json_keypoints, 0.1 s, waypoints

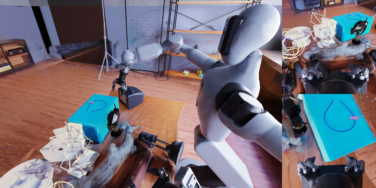R 677 -120 207, 26 27 -93, 94 -29 18, 89. L 294 451 252, 75 -29 -59, -37 -93 0, 90. Camera 218 680 754, 26 -81 -52, -95 -31 1
{"right": {"points": [646.0, -153.1, 318.0, 625.7, -104.6, 197.1, 728.5, -135.9, 216.6]}, "left": {"points": [204.1, 486.8, 322.9, 273.7, 400.3, 251.5, 314.1, 502.4, 251.6]}}

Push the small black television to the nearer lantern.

{"right": {"points": [673.9, -290.4, 322.8, 684.4, -242.5, 200.3, 770.4, -301.7, 233.5]}}
